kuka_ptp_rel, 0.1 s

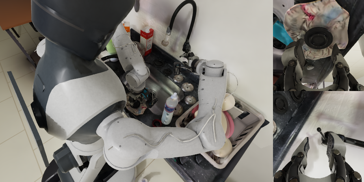R joints -9 -58 22 -67 -126 -26 -40, 605 -26 201, 34 84 -42, 16 39 91, 38. L joints -21 -82 24 -112 -12 18 -66, 240 3 41, -1 7 -100, -98 -18 0, 52. Camera -55 -353 777, 39 45 -81, 77 -64 1

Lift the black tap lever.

R: PTP_REL {A1 0.06, A2 -1.15, A3 -0.17, A4 0.95, A5 -0.21, A6 0.22, A7 0.30}
L: GRIP(53.3)
